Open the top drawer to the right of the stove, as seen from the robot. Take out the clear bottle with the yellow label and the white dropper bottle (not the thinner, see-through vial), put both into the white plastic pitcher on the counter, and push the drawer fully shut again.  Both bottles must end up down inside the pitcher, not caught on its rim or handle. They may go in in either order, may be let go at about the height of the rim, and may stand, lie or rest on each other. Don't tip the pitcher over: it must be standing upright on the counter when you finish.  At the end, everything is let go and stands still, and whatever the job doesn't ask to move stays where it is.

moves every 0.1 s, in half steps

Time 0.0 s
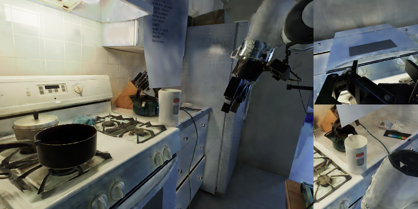C512 R560530386474597501438484423087e683445335

R503512527502500502472
R504524554503500505472
R507536581505498505476
R506532576507498505487
R506536583507498505500
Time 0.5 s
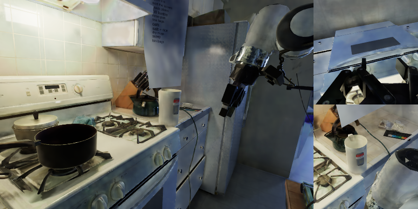C512 R561534394472596501437483424059e680444336

R506536587509496506500
R508540597511496506500
R507532581509496504500
R506534583509496504500
R506534587509496506500
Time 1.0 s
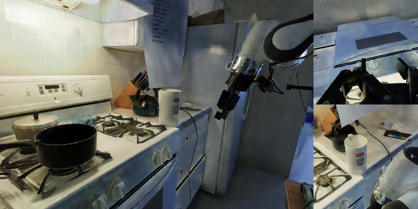C512 R562540407469595503438482423060e674441341

R506538597511496506500
R507532581509496504500
R506534583509496504500
R503532588509496504500
R503534598511496506500
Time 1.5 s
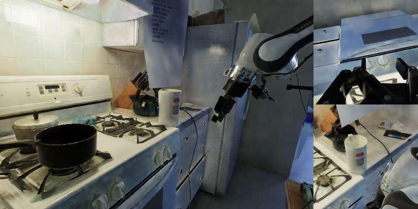C512 R564546421466594507440483422060e668438347

R500526582509496506500
R497528581507496505500
R492530584507496507500
R492534594506496509500
R493528578507498507500
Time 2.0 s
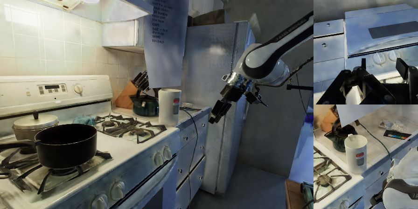C512 R566552435462592509441484421060e661436356

R494530582507498505500
R493532586509498506500
R493534597509496506500
R495528580509496504500
R495530587509498504500
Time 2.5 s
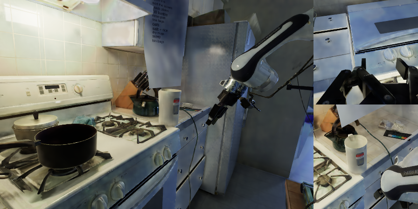C512 R566558447459591510442483420060e651436365

R497532591511498504500
R499534602511498506500
R499528587512498502500
R499530589512496500500
R497532589510496502500
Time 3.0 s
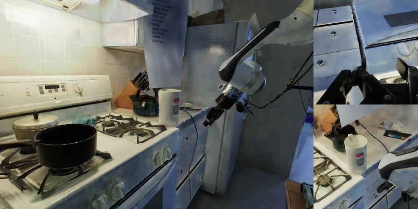C512 R567564461456588514442484420060e638438371

R497536597509496504500
R498530581507496503500
R499532587507494503500
R500534592507494503500
R501536600507496505500
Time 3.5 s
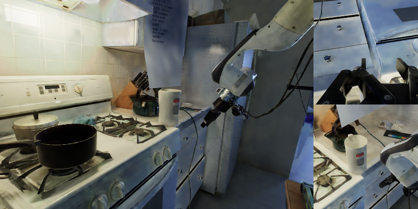C512 R568570474453587517443485419060e623443376

R500530584507496505500
R498534585507496505500
R495536589507496505500
R495538597507496507500
R495530580507496505500
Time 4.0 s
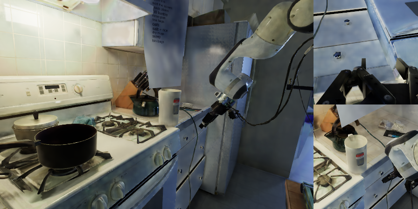C512 R570576488451585519444486418060e614450385

R496532585507496505500
R495534589509496508500
R495536597508496510500
R497530581507496507500
R496534585507496507500
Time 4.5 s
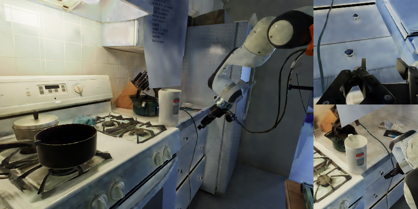C512 R571583501448583521445486418060e608459395

R491536588509496508500
R489538598510496510500
R491532580509496508500
R483542578507496507500
R475548577507496507500
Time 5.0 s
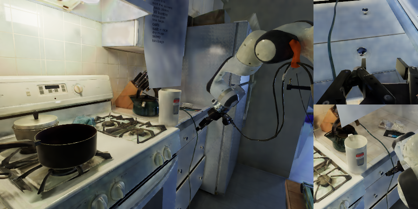C512 R571590514446581523446487417060e606469404

R468552579509496508500
R473546568507496507500
R470544557507496505500
R468538547505496505500
R466532540505496505500
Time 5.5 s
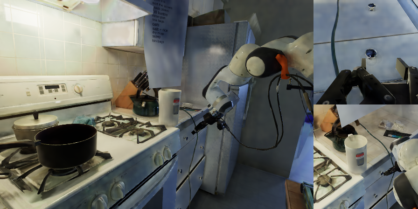C512 R567599522445580523447488416060e604480411

R469526535505498505500
R473520532503498505500
R478516528
R481512527
R483510525503502505500
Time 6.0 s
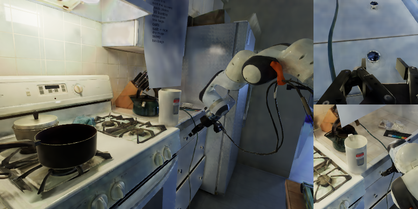C512 R564604525444580523448488415060e602486413

R483508523501502506500
R483508523501502504500
R486504522501504504500
R488500518501504504500
R491496517501504504500
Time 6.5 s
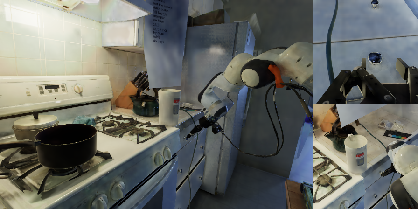C512 R562606526444580523449489415060e602489414

R493494515501504504500
R495492515501504504500
R495494515501504504500
R495494513
R498498510
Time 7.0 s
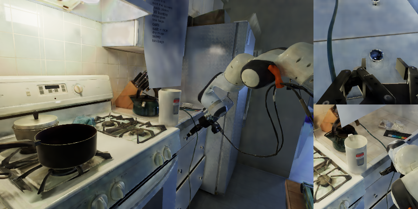C512 R562605528443578524448488415060e602489415

R499500504
hold
hold
hold
hold
